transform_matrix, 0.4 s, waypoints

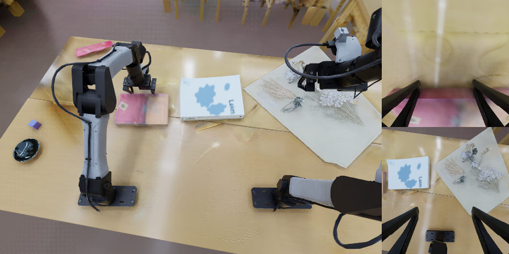R 271 -347 320, 47 2 -88, 2 -100 -2, 98. L 473 247 14, 2 1 -100, 0 -100 -1, 98. Camera -79 3 730, 46 1 -89, 1 -100 -1
right matrix: 0.884 0.017 0.468 0.271 0.007 -1.000 0.022 -0.347 0.468 -0.016 -0.883 0.320; gripper: 0.098
left matrix: 1.000 -0.004 0.016 0.473 -0.004 -1.000 0.008 0.247 0.016 -0.008 -1.000 0.014; gripper: 0.098

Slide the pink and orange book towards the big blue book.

left matrix: 0.998 0.006 -0.070 0.395 0.006 -1.000 0.005 0.235 -0.070 -0.006 -0.998 0.018
